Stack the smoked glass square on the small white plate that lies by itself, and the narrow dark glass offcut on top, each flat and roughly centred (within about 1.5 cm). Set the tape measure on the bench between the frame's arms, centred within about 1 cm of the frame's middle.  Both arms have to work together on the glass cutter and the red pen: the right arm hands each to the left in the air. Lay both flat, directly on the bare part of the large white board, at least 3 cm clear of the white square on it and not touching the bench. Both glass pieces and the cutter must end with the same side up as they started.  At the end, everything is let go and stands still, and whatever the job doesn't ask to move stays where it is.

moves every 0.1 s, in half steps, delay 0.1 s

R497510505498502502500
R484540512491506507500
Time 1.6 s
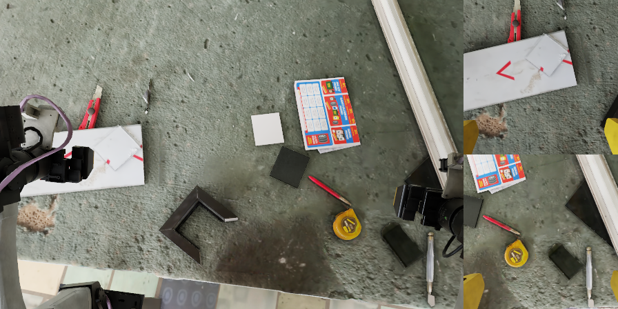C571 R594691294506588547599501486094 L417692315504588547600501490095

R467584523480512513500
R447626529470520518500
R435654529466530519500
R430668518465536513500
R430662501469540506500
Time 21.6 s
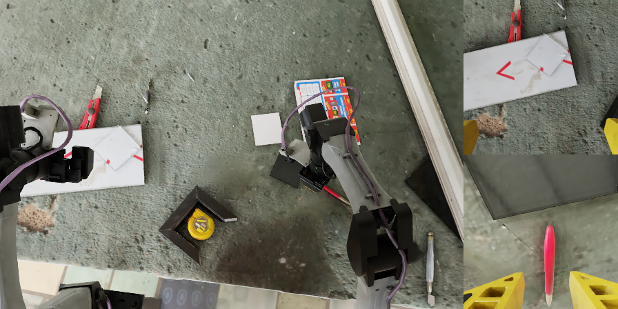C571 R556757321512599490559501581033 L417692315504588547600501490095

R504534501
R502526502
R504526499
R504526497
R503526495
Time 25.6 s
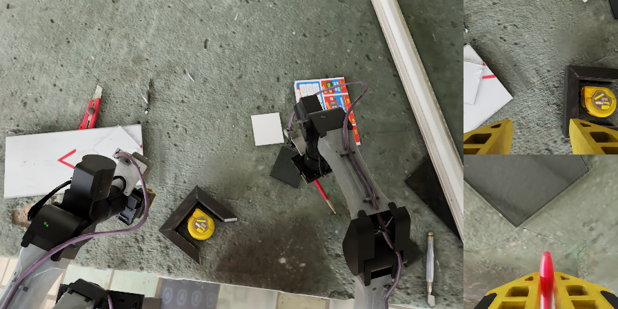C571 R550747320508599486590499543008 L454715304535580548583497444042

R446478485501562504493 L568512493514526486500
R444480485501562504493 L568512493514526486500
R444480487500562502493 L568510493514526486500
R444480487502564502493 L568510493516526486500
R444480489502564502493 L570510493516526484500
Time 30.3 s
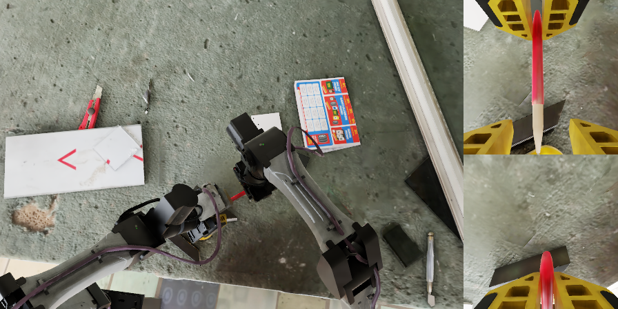C571 R511741310488599492549499413008 L494739298563569535550499413042

L525484519505498493500
L523482519505498493500
L525480519505498491500
L523480519507498491500
L523480519507498493500
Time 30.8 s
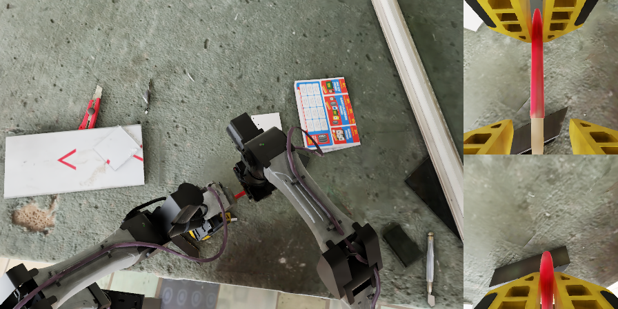C571 R511741310488599492549499413008 L497742300563569536550499413042

L523480519507500493500
L519480518505500493500
L516476516505500493500
L516472514505500493500
L514472514505500493500
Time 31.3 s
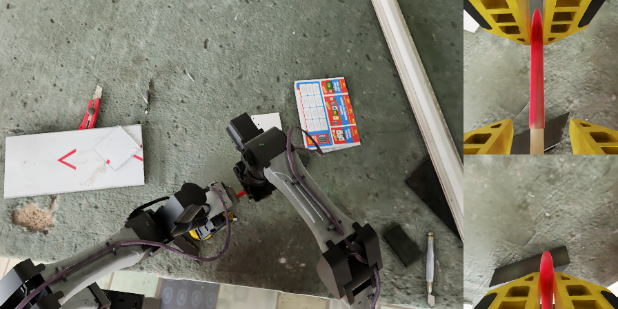C571 R511741310488599492549499413008 L498743301563569536550499413042

L514474514505500493500
L514476512505500493500
L512478511503500495500
L507486507
L503494504
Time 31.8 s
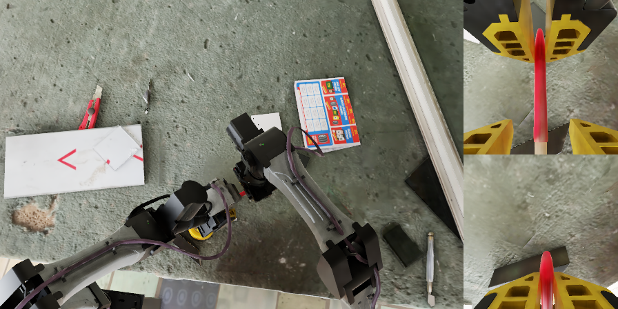C571 R511741310488599492549499413008 L500740302565566537550500413042

L498504498
L496506499
L498506498
L497506496
L497504496
L497504496
L498504498
L497504496
L498504498
L498502498500500500460
L498502498500500500460
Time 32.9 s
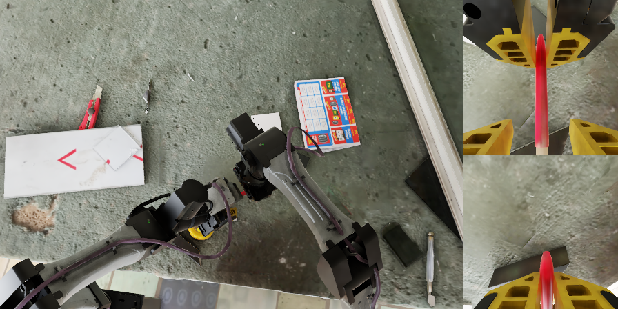C571 R511741310488599492549499413008 L500739302565566538550500413031

L500502498500500500479
L498502498500500500492
L498502498500500500492
L498502498500500500492
R500500500500500500531
R500500502500500500531
R500500500500500500523
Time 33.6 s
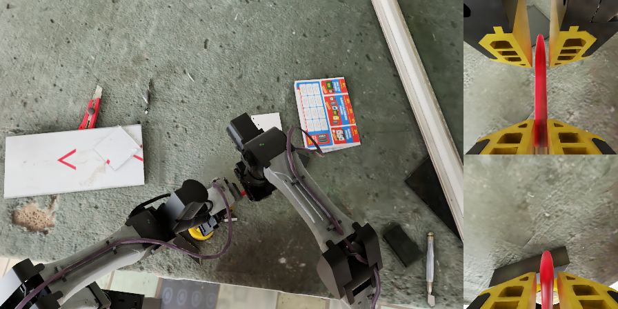C571 R511741310488599492549499413026 L500740302565566537550500413009

hold
L502496502
L502496502
R509486505 L502494502
R515474510 L502496502
R531456522504496497500 L489496495
R543444533508492497500 L478496487
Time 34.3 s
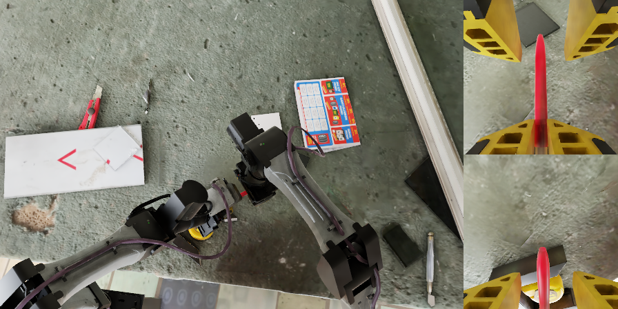C571 R512739310488599491550498413038 L499740302565567537550500413009

R553466537513482488500 L456496476
R557494535517472477500 L441494470502498498492
R555518531523464473500 L426498474500492500492
R551524535526460470500 L416504477500488502492
R550526542530458472540 L412510490498480502492
